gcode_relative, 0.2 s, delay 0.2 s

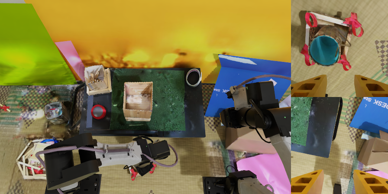R 231 -271 391, 39 9 -92, 22 -98 0, 35. L 88 44 171, -2 -1 -100, -82 -58 2, 31. Camera -30 36 1069, 43 0 -90, 2 -100 1

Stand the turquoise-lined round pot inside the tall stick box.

T1 G91 G1 X-0.7 Y-9.7 Z1.1 A0.1 B0.1 C-2.6 S34.9
T2 G91 G1 X0.0 Y0.0 Z0.0 A0.0 B0.0 C0.0 S30.0
